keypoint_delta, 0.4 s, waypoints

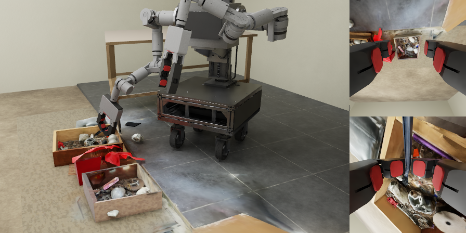R -507 896 2133, -34 89 29, 67 45 -59, 2. L -40 404 1517, -22 97 -10, 34 -2 -94, 106. Base. Camera 949, 0 34 94, 100 0 0

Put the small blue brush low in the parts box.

R494421471493508462489502468 L500500500 B500500501
